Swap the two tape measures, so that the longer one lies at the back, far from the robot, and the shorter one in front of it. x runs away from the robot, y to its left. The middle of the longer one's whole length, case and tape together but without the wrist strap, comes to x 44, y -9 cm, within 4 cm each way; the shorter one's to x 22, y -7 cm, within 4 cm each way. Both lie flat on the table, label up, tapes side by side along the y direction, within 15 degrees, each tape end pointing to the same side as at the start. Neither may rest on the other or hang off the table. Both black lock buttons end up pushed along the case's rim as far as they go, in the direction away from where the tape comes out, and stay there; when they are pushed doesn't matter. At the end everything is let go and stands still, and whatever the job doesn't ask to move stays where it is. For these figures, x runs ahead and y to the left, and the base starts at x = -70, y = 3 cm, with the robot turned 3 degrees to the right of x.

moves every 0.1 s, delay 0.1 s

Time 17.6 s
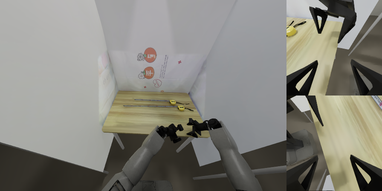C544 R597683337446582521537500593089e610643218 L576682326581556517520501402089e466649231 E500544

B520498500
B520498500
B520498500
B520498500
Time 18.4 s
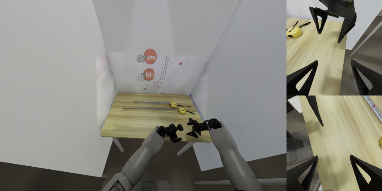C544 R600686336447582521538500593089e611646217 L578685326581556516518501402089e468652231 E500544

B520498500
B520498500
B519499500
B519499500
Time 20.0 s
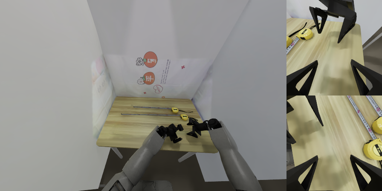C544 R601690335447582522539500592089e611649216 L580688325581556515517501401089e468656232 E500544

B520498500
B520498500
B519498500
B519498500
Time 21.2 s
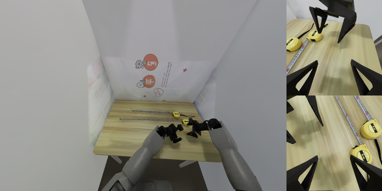C544 R597687333447582522538500592089e608646214 L575685322581556515518501402089e464653228 E500544

B520498500
B520498500
L500498500 B520498500
B520498500
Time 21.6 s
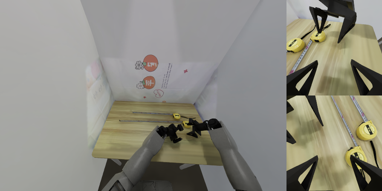C543 R600687334447582522539500592089e610646215 L578685323581556515517501401089e466653231 E500544

B520498500
B520498500
B519498500
B519498500
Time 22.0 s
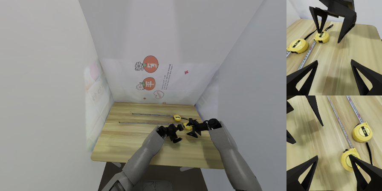C544 R599688333447582522539500592089e609647214 L578686323581556515517501401089e465653230 E500544

B519498500
L501498500 B520498500
L501498500 B520498500
B515499500
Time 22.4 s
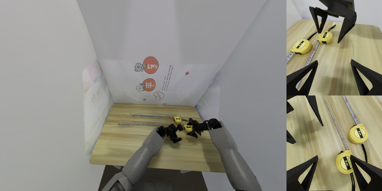C544 R598686335447582522538500592089e609645216 L576684324581556516518501402089e465652230 E500544

B510499500
L500498500 B505499500
L500498500
hold
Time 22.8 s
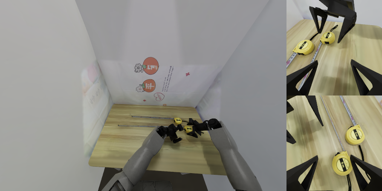C544 R598687335447582522538500593089e610646217 L577685325581556516518501402089e466652231 E500544

hold
R511498505 L510500504
R522498510499501501500 L520501507
R524507511 L530502508500501500500
R520512510e514491509 L535497510
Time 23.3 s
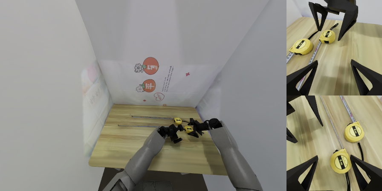C544 R603688337446582521539502592089e612645219 L581688326580558515519500402089e470651233 E500544

R511515506e512492504 L531496510
R505513500 L524499509501501499500e512492520
R504508501 L517503505e505493518
R500506501 L511505505
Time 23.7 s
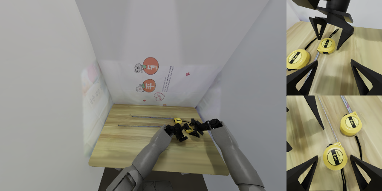C544 R608694339447582521539502592089e615643222 L594688328581556513516500401089e478649239 E500544

R499504502 L506504509
R499503502 L508502505
Re504496499 L510500502500501500500e502494511
R498499501e505496498 L509500502e499494513
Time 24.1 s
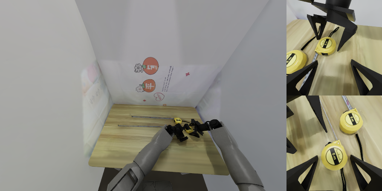C544 R608696340447582522539501592089e615643222 L595691330581557515517501402089e479648242 E500544

R498498500 L505501504
R502497500 L502503506
R502497501 L501503503
R501497501500501500460
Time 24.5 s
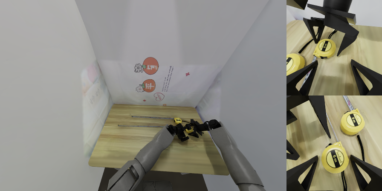C544 R607696339446582521538502592089e616643222 L597693331580558514516501401089e479647245 E500544

R500498500500501500460 L502496501e497497505
R500498500500501500460 L502496501e497497505
R500498500500500500460 L500497502
R500498500500500500460 L498499501
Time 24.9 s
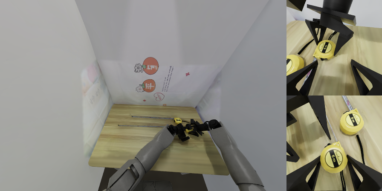C544 R607696340447582521539502592069e616643222 L598692331581557514516501401089e479647246 E500544

R500498500500500500460
hold
hold
hold
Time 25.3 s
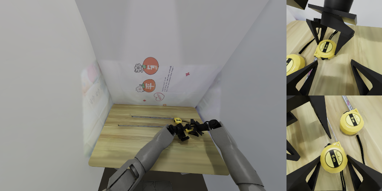C544 R607696340447582521539502592069e616643222 L597692331581557514516501401089e479647246 E500544

L500498500
L500498500
L500498500
L500498500
L500498500
L500498500
L500498500
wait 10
L502505499
L504511499499501499500
L509510498
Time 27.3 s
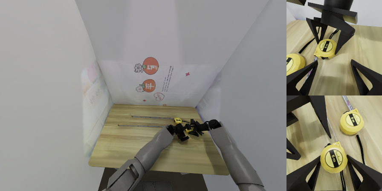C544 R608696340447582521539502592069e616643222 L597694331581557514516501401089e479647246 E500544

L513504497
L516496494e504495506
L516494491e501496505
L508496490
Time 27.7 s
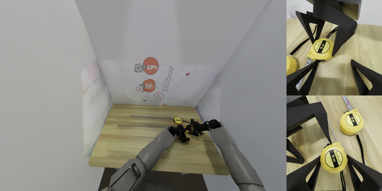C544 R608696340447582521539502592069e616643222 L601696330581557514516500401089e481646247 E500544

R497499500 L505497486
R497499500 L505498483
R498498500 L506497481
R499498500 L507498480e494501496
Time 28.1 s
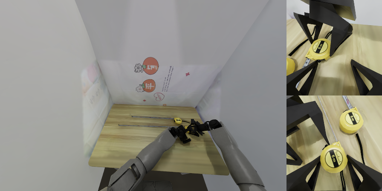C544 R609696340447582521539502592069e616643222 L602696328581557515517501401089e479646247 E500544

R500498500 L508498481e494500498
R500498501 L506498484
L506497485498503500500
R500499502 L507497485498503499500
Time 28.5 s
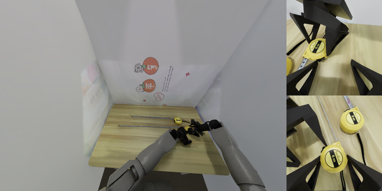C544 R609696339447582520539502592069e617643222 L602696326580558517519503402089e477647246 E500544

R500499502 L508497485498503499500
R500498502 L507498486498503499500
R500498502 L506498486498503499500e495498503
R500499502 L498496487498503499500e488499503
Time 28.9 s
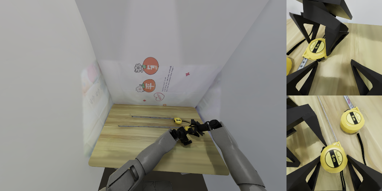C544 R608696339447582520539502592069e617643222 L602696325580558517519503402089e477647246 E500544

R500498502 L491494488498503499500
R500498502 L493495489498503499500
R500498499 L490489497
R500498498 L484481503
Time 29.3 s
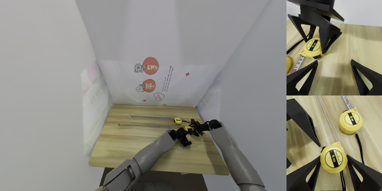C544 R608696340447582522540501592069e617643222 L600694322581557514516501401089e472647247 E500544

R500498499 L487484504
L492495504
L498501500
L501500498
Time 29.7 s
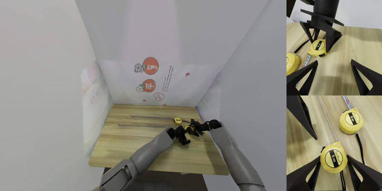C544 R608696340447582522539501592069e616643222 L596690323581556514516501401089e469648247 E500544

hold
hold
hold
hold
L500498500
L500498500
L500498500
L500498500
L500498500
L500498500
L500498500
L500498500
L500498500
L500498500
L500498500
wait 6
R500489500
R500479500
R501466506
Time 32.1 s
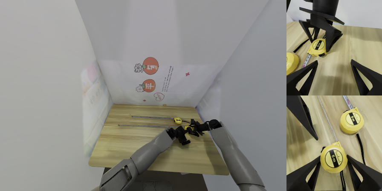C544 R608695339447582520539502592069e617642222 L596690323581557513516501401089e469648247 E500544

R502458513
R505467527e516487522
R506478540e514485534
R507486541
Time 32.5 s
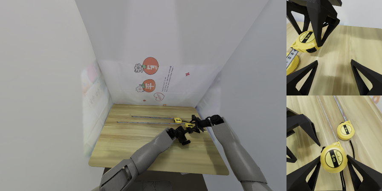C544 R607684346447582520538503592069e619640228 L596690323581557513515501401089e469648247 E500544

R508489541
R504492541
R502492542
R501490542e498484540
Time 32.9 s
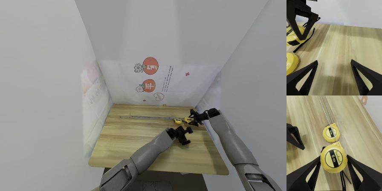C544 R610684358448583520540503592069e620637241 L596690323581557513516501401089e469648247 E500544

R502491543e498482541
R504491541 L500498500
R506490542
R504492544
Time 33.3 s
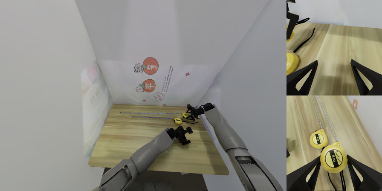C544 R611685374448583520539503592069e617631257 L596690323581557513516501401089e469648247 E500544

R501494542
R497503530
R498510519
R500514510
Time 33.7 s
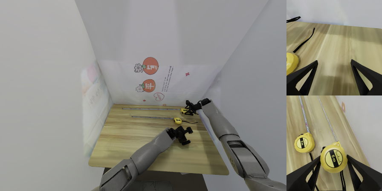C544 R610686385447582521539502592069e613626269 L596690323581557513516501401089e469648247 E500544

R501513506
R500507504
R499501506
R499499506
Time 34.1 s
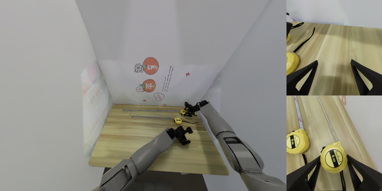C544 R611693386447583520539503592069e611624273 L596690323581557513516501401089e469648247 E500544

R500501504
R499503503
R499504503
R499503504
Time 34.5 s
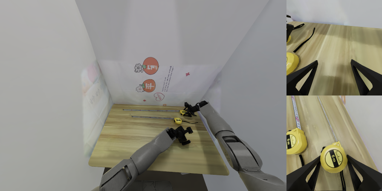C544 R611695386447582520540503592069e610623274 L596690323581557513516501401089e469648247 E500544

R500500503
R500498502
hold
hold
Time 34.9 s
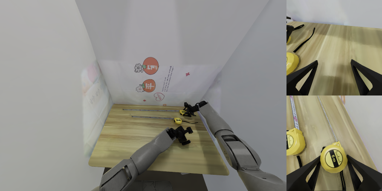C544 R611696387447582521539502592069e609623275 L596690323581557513516501401089e469648247 E500544

hold
R500498501
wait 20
R500498500500500500522
R500499500500500500522
R500499500500500500520
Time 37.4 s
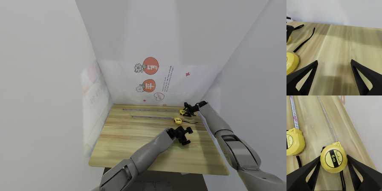C544 R611696387447582521539501592086e609623275 L596690323581557513516501401089e469648247 E500544

hold
hold
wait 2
R501490499 L493488503
R503480498 L487478505
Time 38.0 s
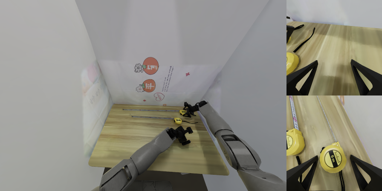C544 R611695388447582521539501592089e610623275 L596690323581557513516501401089e468648247 E500544

R500474493 L479478515
R500475487 L472487526
R500482484 L473495527
R491494477 L474495529
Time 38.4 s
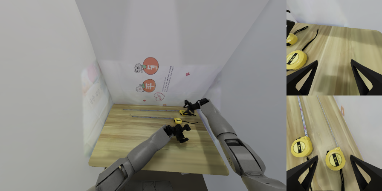C544 R608685386446581522538500592089e612626269 L589684327581557512515500401089e464647249 E500544

R482500472500502499500 L475495529
R478503469 L476495528
R478505467 L474496531
R480503471 L475496529
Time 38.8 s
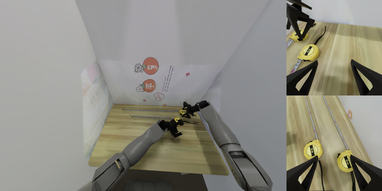C544 R600684377447582523540500592089e613633257 L580684336581557512515500401089e459645254 E500544

R483501476 L479496525
R487500482 L484496520
R491499485 L487496516
R493498488 L489496513
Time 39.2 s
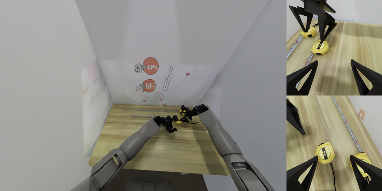C544 R594685368447582522540500592089e613637248 L573683344581557513515500401089e456643258 E500544

R494498490 L490496511
R496500491 L492496511
R497500492 L493496509
R497499494 L494496509
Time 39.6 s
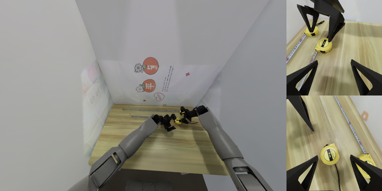C544 R591685365447582522540500592089e613639244 L570683348581558512515500401089e455642259 E500544

R497499494 L493496509
R497499494 L493497509
R498499495 L494496508
R500500497 L497496505
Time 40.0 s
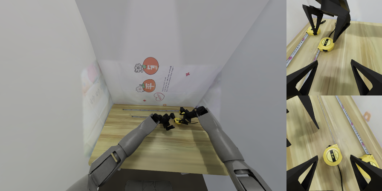C544 R589685363447582523540500592089e613639242 L568683350581558512515500401089e454642260 E500544

L498496503
R502499500 L499497502
R502499499 L499497502
R502499499 L499496502
L499497503
L499497502
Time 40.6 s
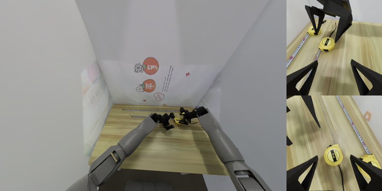C544 R590685362448582523540500592089e613640242 L568683350581557513515500401089e454641261 E500544

L499497502
R500498500 L499497501
R500498500 L500497500
R500498500 L500498500
R500498500
hold
L501498500
L501498500
L500498500
L500498500
hold
hold
R500498500
R500498500 L500498500
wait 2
R500498501
hold
R500506500500501500500 L508505502
R499513500500502500500 L516511505501501500500
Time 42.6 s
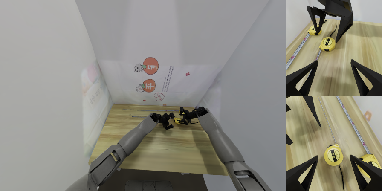C544 R590685363448582523540500591089e613640242 L568683351581557513515500401089e455641261 E500544

R498511500 L514509504
R498513497 L517504502
R499511499500501500500 L515505502
R499510500 L514508503500501500500
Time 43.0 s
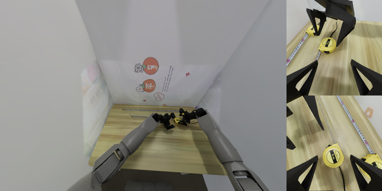C544 R590689363448582524543500590089e612641241 L572687353581557512515501401089e459641263 E500544

R497510498 L512508501
R498508499 L510506501
R499504499 L506502500
R499503500 L506501500
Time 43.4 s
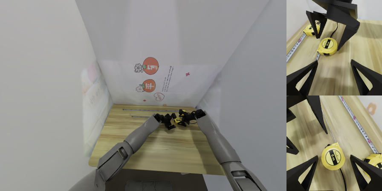C544 R589692363448582525544500590089e611641241 L575690354582557512514500401089e463640264 E500544

R499504500 L506503500501501501500
R498505500 L507505500
R498505500 L508504500
R498503500 L507502500
